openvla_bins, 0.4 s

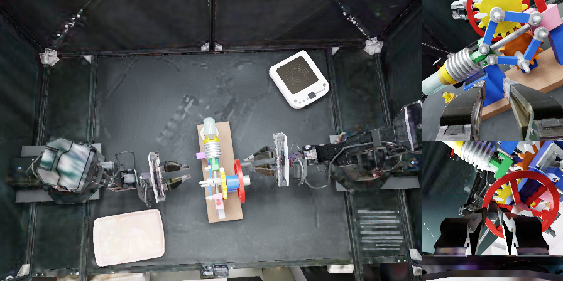R 106 67 892, -99 13 -3, 11 95 29, 15. L -79 99 954, 99 -13 2, 11 95 29, 19. Camera 1053, 0 -23 -97

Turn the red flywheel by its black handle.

128 128 136 128 128 128 0 128 128 128 128 128 128 95
